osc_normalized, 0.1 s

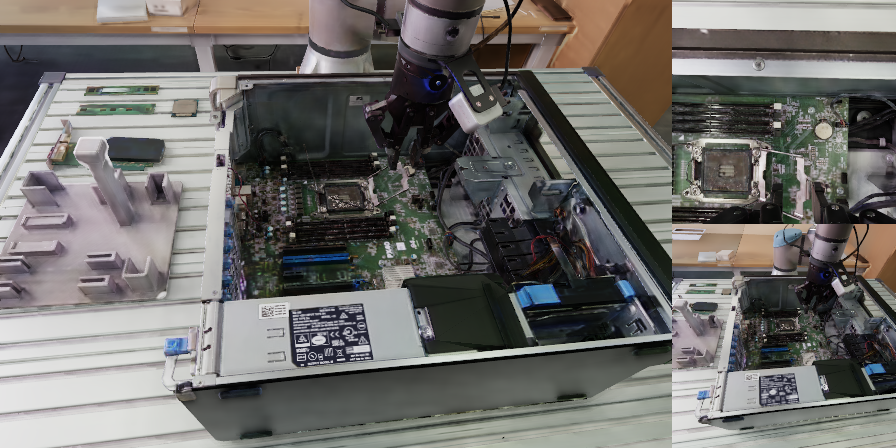R 320 51 101, 0 0 -100, 0 100 0, 26. Camera 741 -125 493, -62 13 -78, 12 99 7

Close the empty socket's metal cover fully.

[-0.001, -0.002, -0.002, 0.000, 0.000, 0.000, 0.42]
